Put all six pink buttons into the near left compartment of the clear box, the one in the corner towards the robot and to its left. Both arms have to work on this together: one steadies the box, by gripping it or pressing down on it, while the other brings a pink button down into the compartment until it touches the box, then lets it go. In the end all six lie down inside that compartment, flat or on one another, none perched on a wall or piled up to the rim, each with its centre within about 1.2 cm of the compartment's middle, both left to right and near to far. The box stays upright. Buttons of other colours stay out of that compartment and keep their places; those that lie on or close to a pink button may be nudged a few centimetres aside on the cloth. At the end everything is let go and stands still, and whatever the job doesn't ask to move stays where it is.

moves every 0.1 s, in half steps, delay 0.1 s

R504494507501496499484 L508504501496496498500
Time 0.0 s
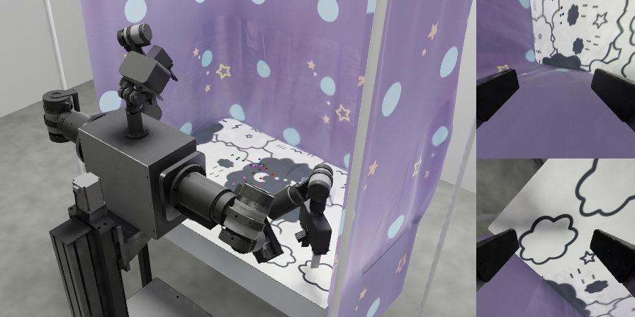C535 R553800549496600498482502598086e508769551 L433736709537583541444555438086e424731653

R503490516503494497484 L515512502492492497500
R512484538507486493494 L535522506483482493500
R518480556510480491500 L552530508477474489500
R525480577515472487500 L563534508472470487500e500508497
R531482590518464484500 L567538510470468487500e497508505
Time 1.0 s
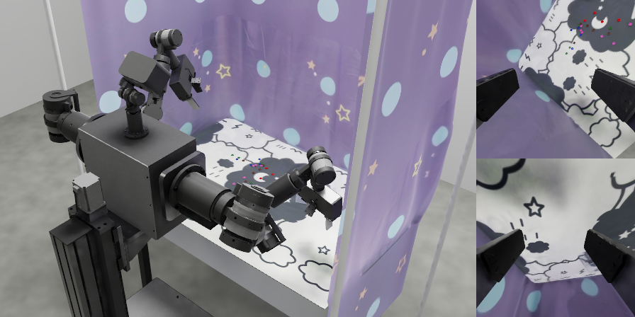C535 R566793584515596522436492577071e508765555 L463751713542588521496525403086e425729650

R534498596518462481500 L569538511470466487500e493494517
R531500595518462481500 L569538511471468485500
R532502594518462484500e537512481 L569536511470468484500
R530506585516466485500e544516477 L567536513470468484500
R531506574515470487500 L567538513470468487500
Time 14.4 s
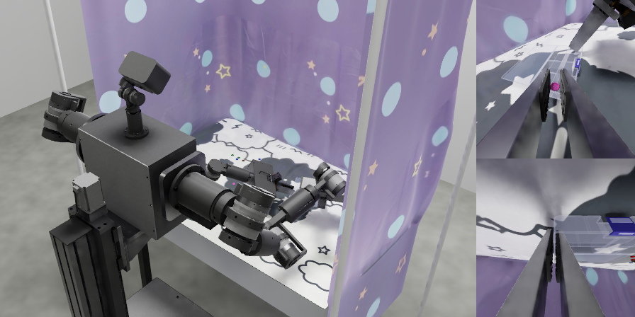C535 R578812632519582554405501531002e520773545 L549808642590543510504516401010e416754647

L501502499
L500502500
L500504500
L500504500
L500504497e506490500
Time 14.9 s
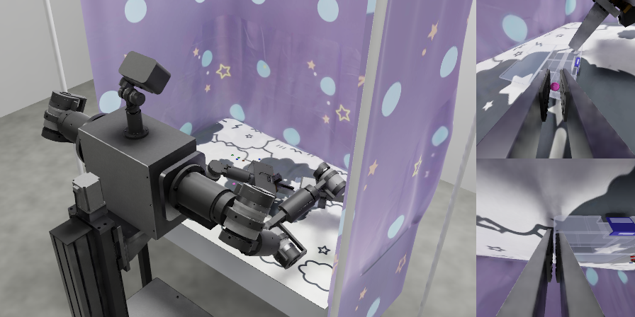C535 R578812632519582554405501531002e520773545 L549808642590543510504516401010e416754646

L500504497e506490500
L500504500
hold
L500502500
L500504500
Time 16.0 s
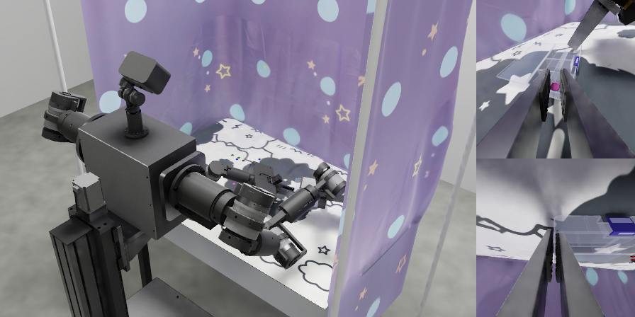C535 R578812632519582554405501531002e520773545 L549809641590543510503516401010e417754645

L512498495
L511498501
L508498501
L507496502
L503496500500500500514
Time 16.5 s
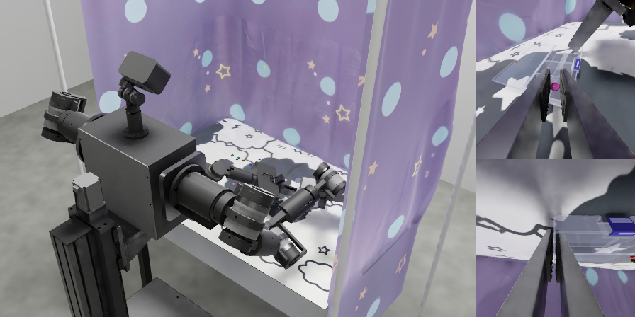C535 R578812632519582554405501531002e520773545 L552809641590543510504515401010e419754640

L501496501501500499510
hold
hold
hold
hold
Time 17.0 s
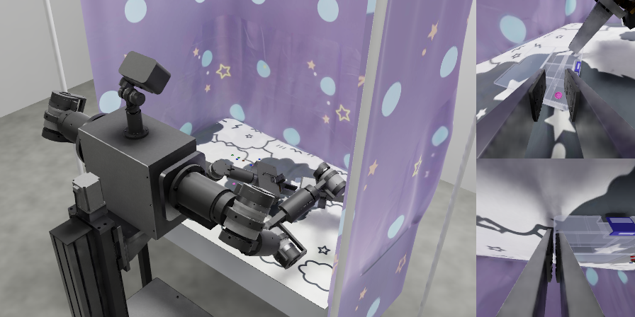C535 R578812632519582554405501531002e520773545 L552809641590543510504516401020e419752641

hold
L499494501
L497490503
L486486502498498504500
L474482507497494505500
L440482513489484512500
L411484520485476519500
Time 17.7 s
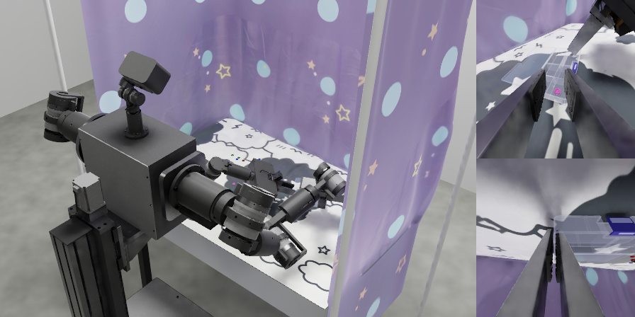C535 R578813632519582554405501531002e520773545 L547805641588546512506513401020e419746651

L389492528483472523500
L379498529481470524500
L386510525483472523500
L401520526486474520500
L433532521491484514500
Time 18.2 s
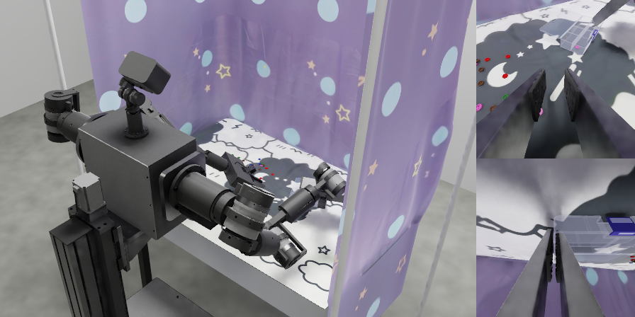C535 R578813632519582554405501531002e520773545 L517806647571566523530502405020e413733668

L464542516495492507500
L490532509
L507520502
L506510500
hold
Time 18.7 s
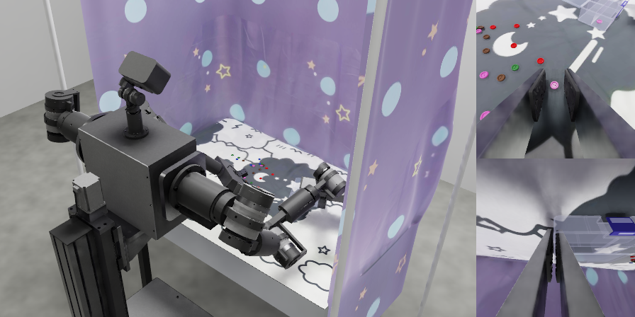C535 R578813632519582554405501531002e520773545 L511813650566571526536500407020e410735670

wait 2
L501500501
L503502503
L504502502
L504502502
L503504503
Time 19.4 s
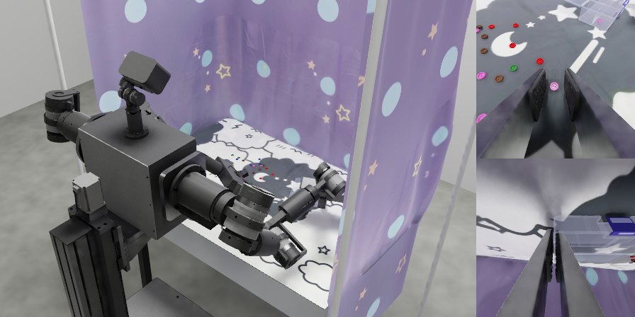C535 R578813632519582554405501531002e520773545 L512814651566570525536500407020e411736670

L503504503
hold
hold
L500502500
L501504501
L503504500
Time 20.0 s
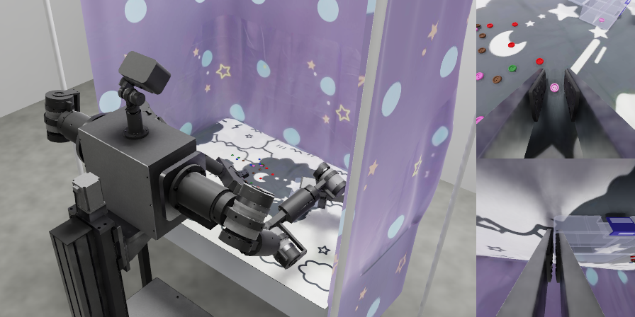C535 R578813632519582554405501531002e520773545 L512814651566570525536500407020e411736670

hold
L500504500
L501504501
L500500500
L500500500
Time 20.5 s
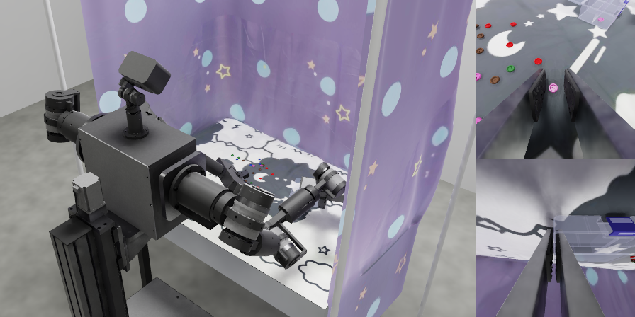C535 R578813632519582554405501531002e520773545 L513815651567570525536500407020e411736669

L501496499
hold
L501500501500500497487
L500500500499500499487
hold
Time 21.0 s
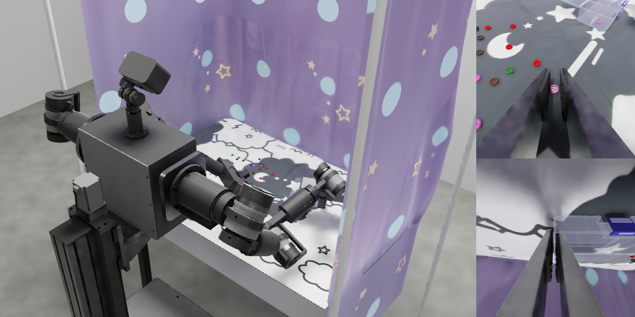C535 R578813632519582554405501531002e520773545 L513814650567570525536499407008e411736669

hold
hold
hold
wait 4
L500498500500500500514
L500496500500500500514
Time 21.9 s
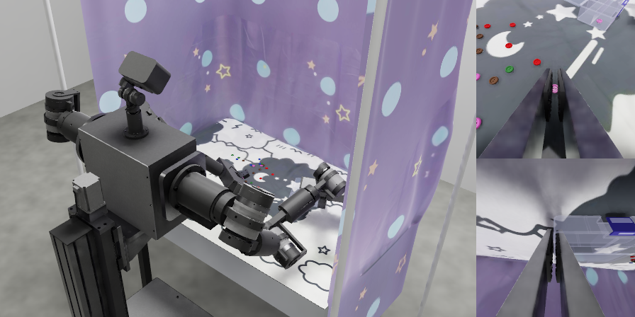C535 R578813632519582554405501531002e520773545 L513814650567570525536499407010e411736669

hold
hold
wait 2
L500494500
L500488500
L493484507501496499500
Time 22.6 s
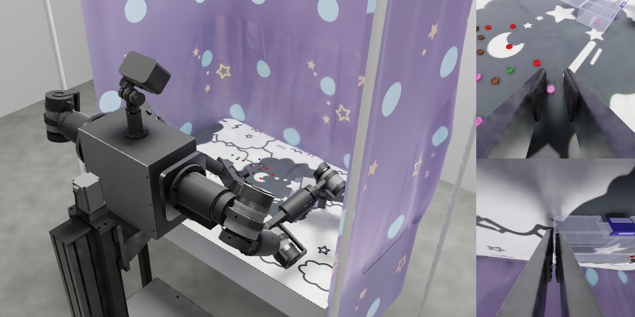C535 R578813632519582554405501531002e520773545 L513813650567570525536499407018e411736670

L485480513503492500500
L458476531501476501500
L433474545500462500500
L426488552500456500500
L426500558500456500500
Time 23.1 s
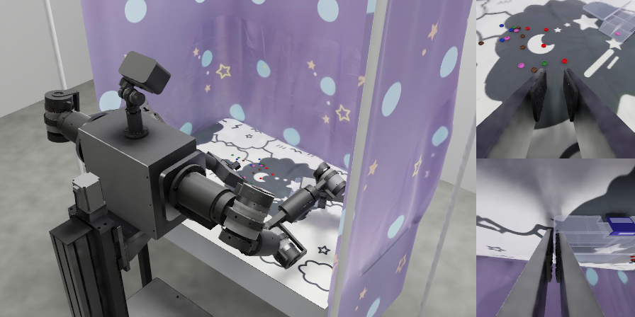C535 R578813632519582554405501531002e520773545 L502807658560570539555500417018e409735672

L455520545501472501500
L482534534501486501500
L499528517500494500500
L508518503
L506510500
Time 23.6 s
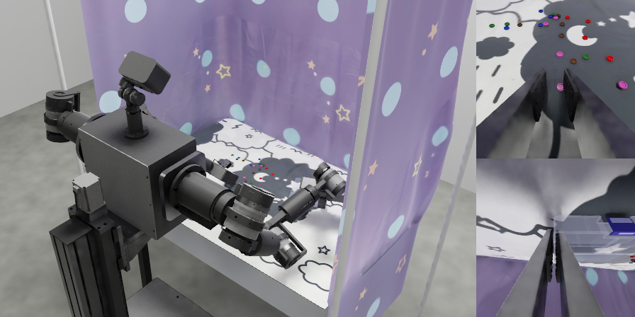C535 R578813632519582554405501531002e520773545 L494813667551570550570500429018e408738672

hold
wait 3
L501500499
L504502499
L503502497
hold
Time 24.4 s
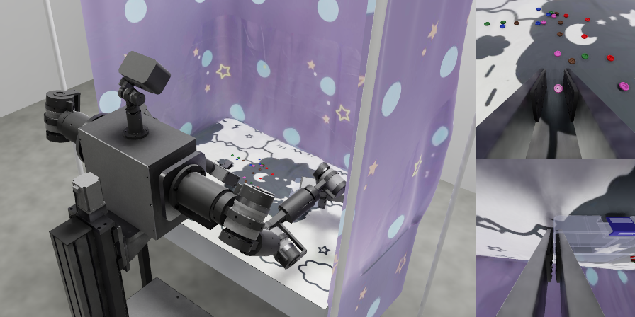C535 R578813632519582554405501531002e520773545 L495814667551570550570500429018e408739671

L501502499
L504502499
L504502496
hold
L500502500
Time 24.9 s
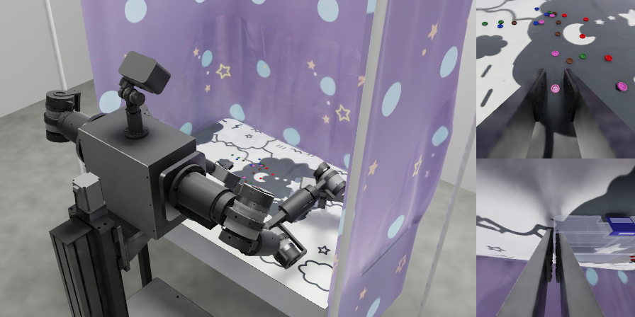C535 R578813632519582554405501531002e520773545 L496814667551570550570500429018e409739670

L501502501
L503504500
hold
L500504500
hold
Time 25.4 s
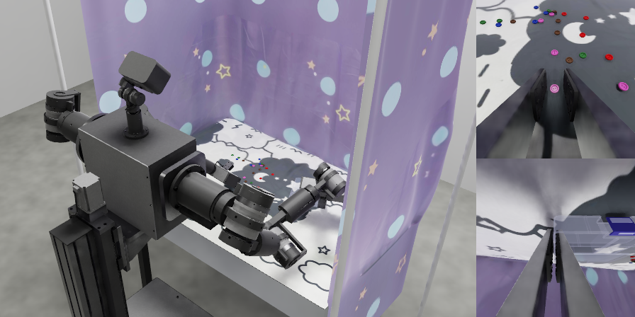C535 R578813632519582554405501531002e520773545 L496815667551570550570500429018e409740670

L501502501
L500500500
hold
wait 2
L500500500500500500489
L500500500500500500489
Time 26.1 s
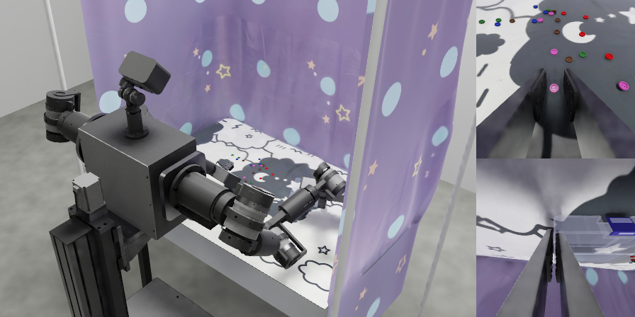C535 R578813632519582554405501531002e520773545 L496815666551570550570500429014e409740670

hold
hold
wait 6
L500494500500500500495
L501488501500500500495
L510486496501504499495
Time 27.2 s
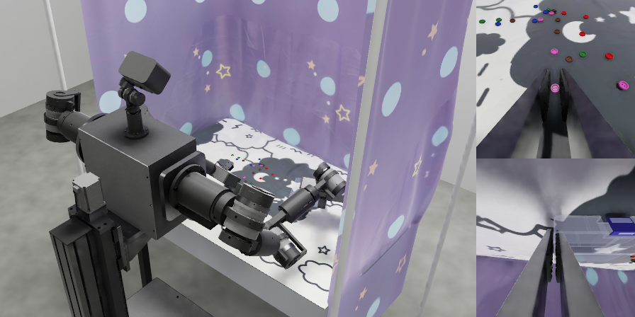C535 R578813632519582554405501531002e520773545 L496814666551570550570500429009e409739670

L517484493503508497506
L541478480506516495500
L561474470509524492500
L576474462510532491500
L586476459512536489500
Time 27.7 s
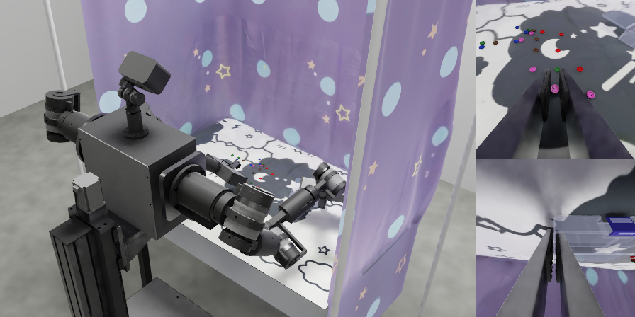C535 R578813632519582554405501531002e520773545 L507809661561565545559501419007e411737669

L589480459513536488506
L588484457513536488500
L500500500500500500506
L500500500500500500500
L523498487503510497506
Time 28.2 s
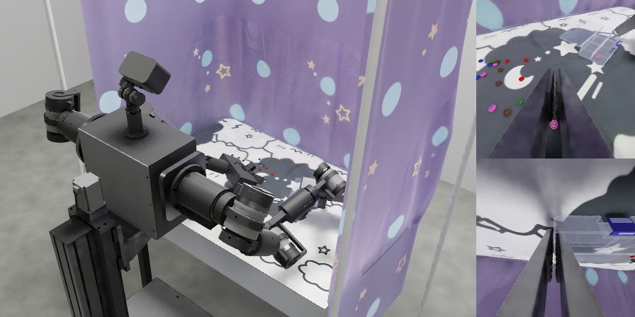C535 R578813632519582554405501531002e520773545 L522805655574557536541504409001e414737665

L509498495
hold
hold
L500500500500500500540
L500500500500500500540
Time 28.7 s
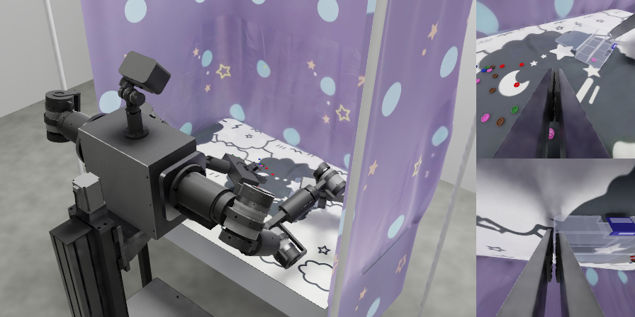C535 R578813632519582554405501531002e520773545 L524805654576556534538504408011e415737665

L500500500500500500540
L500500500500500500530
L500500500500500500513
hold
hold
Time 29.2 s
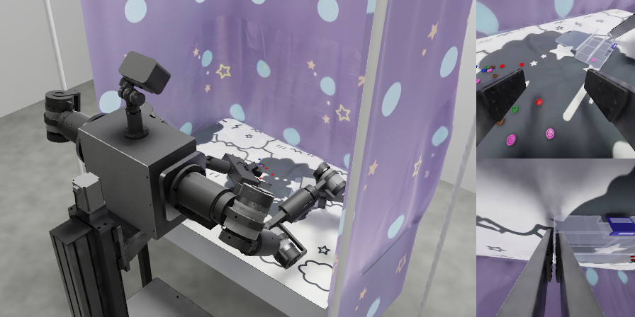C535 R578813632519582554405501531002e520773545 L524805654576556534538504408069e414737665

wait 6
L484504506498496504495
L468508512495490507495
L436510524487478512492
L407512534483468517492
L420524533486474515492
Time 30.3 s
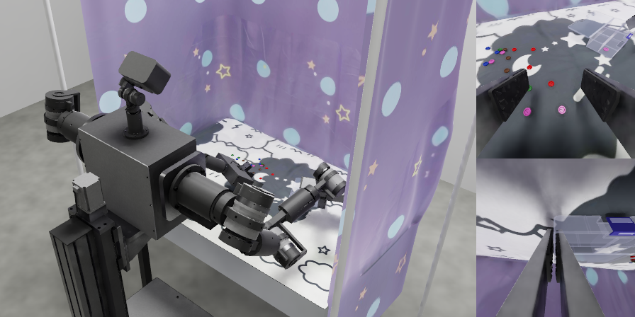C535 R578813632519582554405501531002e520773545 L513807657567564538549502413060e413736667

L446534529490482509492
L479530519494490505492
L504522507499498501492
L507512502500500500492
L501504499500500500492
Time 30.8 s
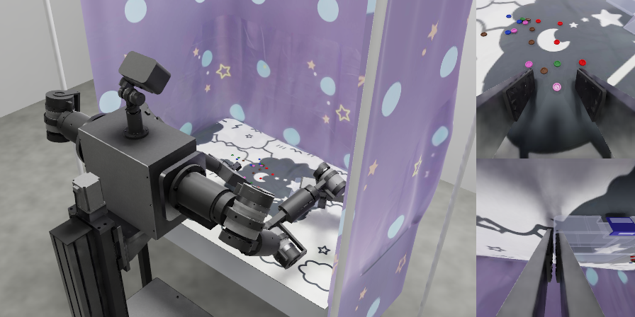C535 R578813632519582554405501531002e520773545 L505813663558570541559499419045e410737670

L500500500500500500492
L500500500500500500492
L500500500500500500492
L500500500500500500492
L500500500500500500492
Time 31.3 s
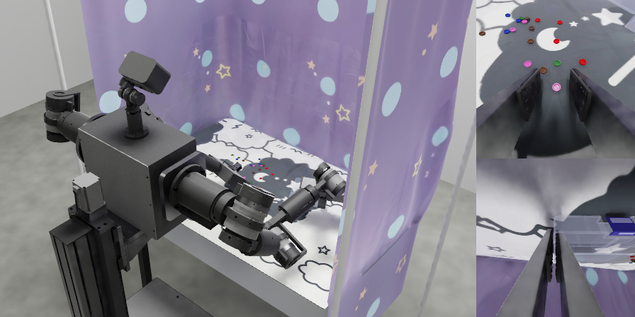C535 R578813632519582554405501531002e520773545 L505814663558570541559500419031e410738670

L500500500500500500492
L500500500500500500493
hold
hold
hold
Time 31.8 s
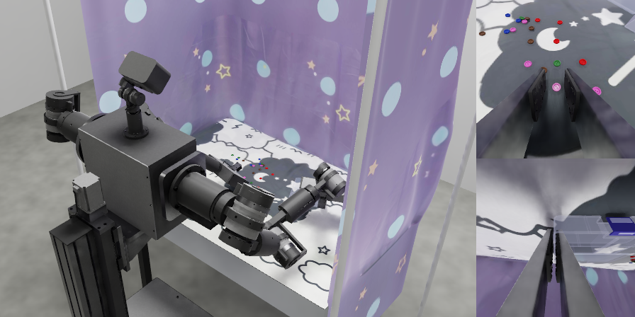C535 R578813632519582554405501531002e520773545 L505814663558570541559500419020e410738670

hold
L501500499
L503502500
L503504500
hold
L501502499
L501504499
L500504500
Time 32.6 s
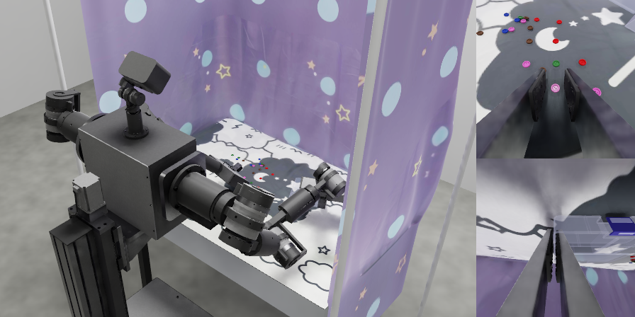C535 R578813632519582554405501531002e520773545 L505814663558570541559499419020e410738670

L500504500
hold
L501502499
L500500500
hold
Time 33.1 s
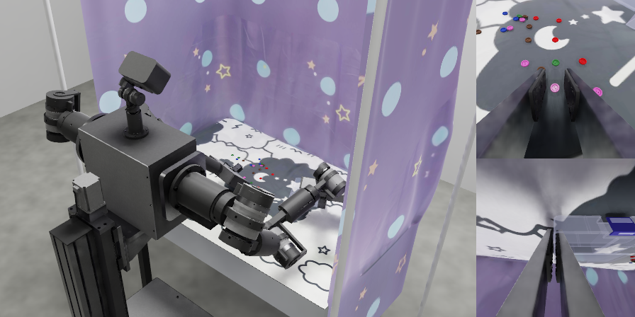C535 R578813632519582554405501531002e520773545 L505815663558570541558500419020e410738669

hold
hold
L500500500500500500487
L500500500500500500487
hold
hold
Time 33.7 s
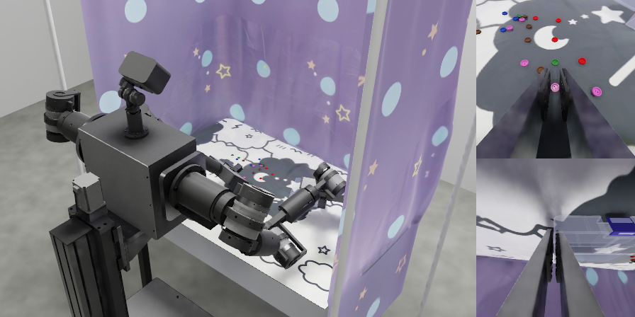C535 R578813632519582554405501531002e520773545 L505815662558570541558500419009e410738669

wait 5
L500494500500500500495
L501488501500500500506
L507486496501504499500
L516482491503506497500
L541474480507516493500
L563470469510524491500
